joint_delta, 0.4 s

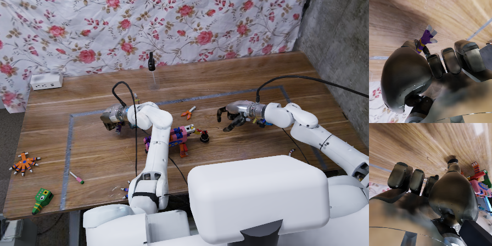R joints -42 -59 -30 -104 -15 4 25, 546 -151 95, -8 51 -86, -98 -18 -2, 40, tips -1 -146 240, 0 -196 241, 9 -149 145, 31 -152 139, 49 -153 126. L joints 27 -12 9 -63 105 61 -37, 656 274 52, 17 -2 -98, 32 95 4, 10, tips -29 161 221, -29 181 220, -17 158 128, 3 162 122, 21 171 111. Camera -174 120 1060, 61 -9 -78, -15 -99 0

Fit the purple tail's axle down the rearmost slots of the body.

R500500500500500500500502t500500500i500500500 L532521600460472460496490r500500500
